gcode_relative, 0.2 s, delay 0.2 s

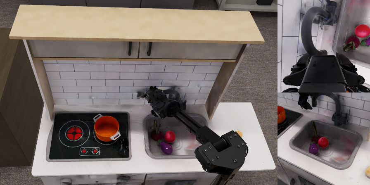R 347 99 103, 49 -11 -87, -87 -14 -47, 54. Camera -193 257 858, 61 -12 -78, -9 -99 8

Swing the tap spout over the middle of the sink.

G91 G1 X-19.1 Y-13.3 Z-1.2 A-0.5 B0.9 C-0.1 S55.5
